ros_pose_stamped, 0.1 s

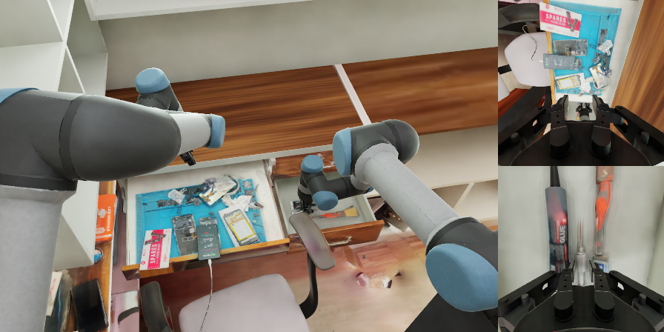R 657 -345 39, 0 0 -100, -97 22 0, 24. L 685 75 532, -3 -21 -98, 99 -14 0, 42. Camera -119 229 1431, 59 -25 -77, -39 -92 0
right_pose: {position: {x: 0.6566, y: -0.3450, z: 0.0395}, orientation: {x: -0.623, y: 0.783, z: -0.001, w: 0.000}}
right_gripper: {position: 0.0240}
left_pose: {position: {x: 0.6846, y: 0.0747, z: 0.5323}, orientation: {x: 0.749, y: 0.654, z: -0.080, w: 0.070}}
left_gripper: {position: 0.0418}

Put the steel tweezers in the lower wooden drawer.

right_pose: {position: {x: 0.6576, y: -0.3416, z: 0.1037}, orientation: {x: -0.629, y: 0.777, z: -0.001, w: 0.000}}
right_gripper: {position: 0.0140}
left_pose: {position: {x: 0.6845, y: 0.0747, z: 0.5321}, orientation: {x: 0.749, y: 0.654, z: -0.081, w: 0.070}}
left_gripper: {position: 0.0420}
